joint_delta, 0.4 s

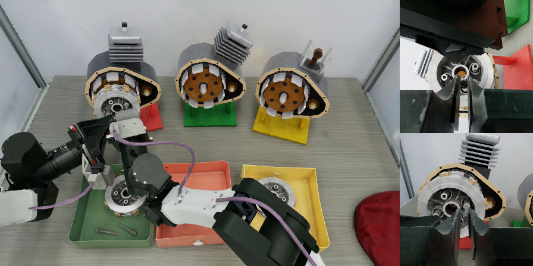R joints 57 142 97 70 37 -18, 440 176 205, 90 28 32, 29 -96 3, 8. L joints 5 95 34 59 57 84, 421 219 186, 61 -79 -2, -13 -8 -99, 9. Camera 4 0 709, 60 1 -80, 2 -100 0

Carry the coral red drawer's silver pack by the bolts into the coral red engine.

R486489493459444468492 L486570476670456406491
